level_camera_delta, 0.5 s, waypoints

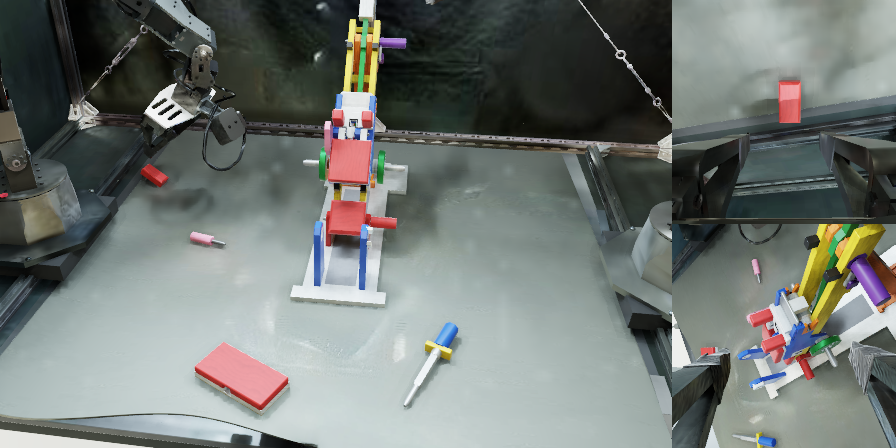R 127 239 958, -72 69 -7, 47 57 67, 66. L -302 509 995, -45 88 18, -36 0 -93, 53. Camera 587, 0 56 83, 100 0 0

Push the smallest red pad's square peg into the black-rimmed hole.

R500500500500500500501 L493511498498500502501
